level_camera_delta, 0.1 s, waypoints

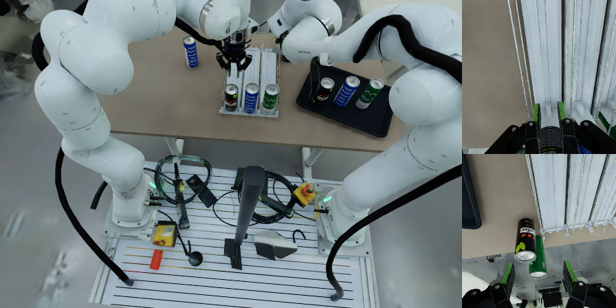R 222 725 864, 8 87 49, -97 -5 23, 70. L 17 803 745, -1 100 -6, 100 0 -9, 29. Camera 907, 1 90 43, 100 -1 0

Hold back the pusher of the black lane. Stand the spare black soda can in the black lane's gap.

R521512525503500498499 L499506466499500500501
